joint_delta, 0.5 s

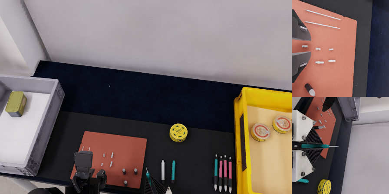R joints 0 -21 59 -63 -20 -33 -18, 421 12 88, 84 48 -24, 49 -87 -1, 10. L joints -22 43 -71 -90 77 3 47, 437 211 44, 64 6 -76, 8 -100 0, 23. Camera 167 -16 1001, 54 9 -83, 16 -99 0

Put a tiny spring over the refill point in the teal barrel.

R500500500500500500500490 L508470495558486479476489
